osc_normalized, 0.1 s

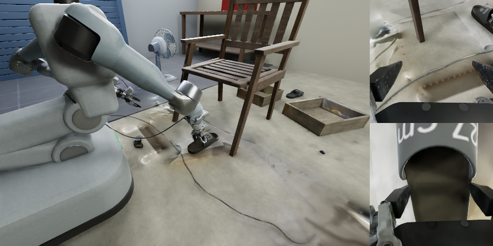R 520 -93 33, 18 1 -98, 10 -99 1, 85. L 288 323 230, 76 -24 -60, -30 -95 0, 101. Camera -50 -777 783, 46 70 -54, 84 -55 0

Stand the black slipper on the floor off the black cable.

[0.006, 0.000, -0.016, 0.000, 0.000, 0.000, 0.13, 0.000, 0.000, 0.000, 0.000, 0.000, 0.000, -1.00]
